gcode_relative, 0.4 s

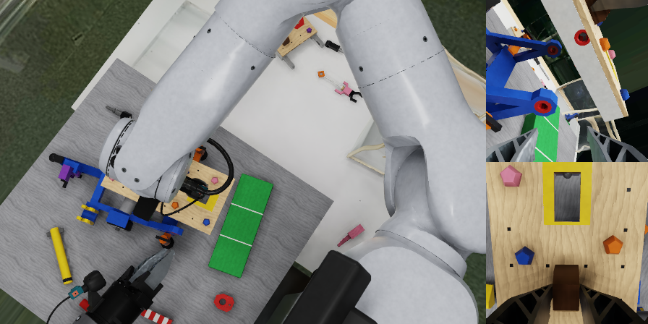R 333 -63 316, 9 -4 -100, -18 98 -6, 16. L 267 34 251, -8 -97 -23, -49 -16 86, 34. Camera 124 22 1240, 13 -19 -97, -83 -56 0

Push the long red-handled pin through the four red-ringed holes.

T1 G91 G1 X-18.5 Y2.2 Z-11.6 A-2.6 B2.9 C3.4 S0.0
T2 G91 G1 X0.0 Y0.1 Z-0.4 A0.0 B0.0 C0.0 S33.2
